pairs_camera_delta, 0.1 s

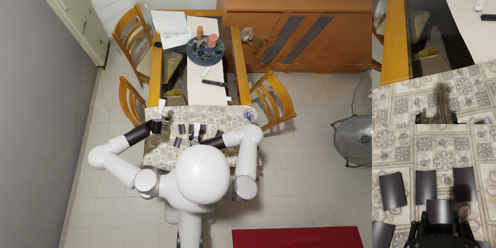R 68 97 1270, 6 -26 96, 99 12 -3, 49. L -160 -57 1252, 8 -29 95, 99 14 -4, 60. Camera 1278, 1 -31 -95

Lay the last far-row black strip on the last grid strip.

R: position x=-14 y=+33 z=-8 rotation rx=+0.4 ry=-0.4 rz=-2.7 grip=-7 | L: position x=+0 y=+0 z=+0 grip=+1
